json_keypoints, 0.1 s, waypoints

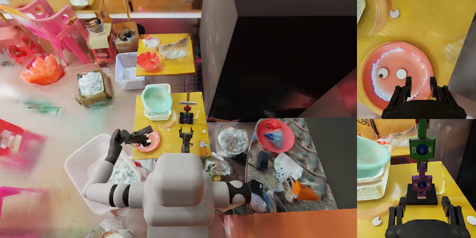R 485 -64 150, 98 -8 -18, -8 -100 0, 64. L 405 207 128, 21 -48 -85, -91 -41 0, 32. Camera -83 4 1414, 46 -1 -89, -2 -100 0
{"right": {"points": [366.8, -54.7, 170.7, 487.9, -22.2, 149.5, 481.4, -105.6, 149.7]}, "left": {"points": [379.2, 264.5, 230.0, 381.0, 196.6, 127.6, 428.9, 217.9, 127.7]}}

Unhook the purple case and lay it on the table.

{"right": {"points": [382.8, -54.4, 166.8, 503.4, -20.9, 144.6, 497.5, -104.7, 145.2]}, "left": {"points": [378.7, 263.8, 230.0, 380.7, 196.1, 127.6, 428.5, 217.4, 127.7]}}
